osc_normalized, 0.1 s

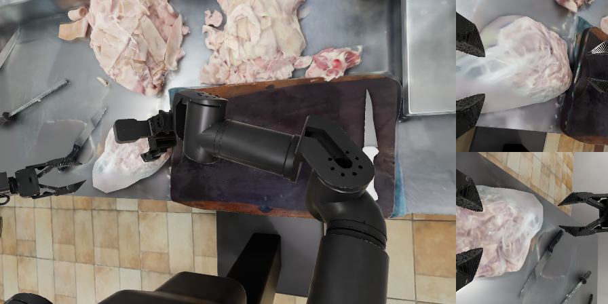R 317 253 102, -19 82 -55, 98 21 -3, 51. L 234 473 108, 15 -57 -81, -96 -27 0, 52. Camera 300 -219 750, -1 30 -95, -2 -95 -30

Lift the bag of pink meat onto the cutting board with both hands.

[-0.017, 0.027, 0.006, -0.012, -0.012, 0.032, -0.11, 0.000, 0.000, 0.000, 0.000, 0.000, 0.000, -0.10]
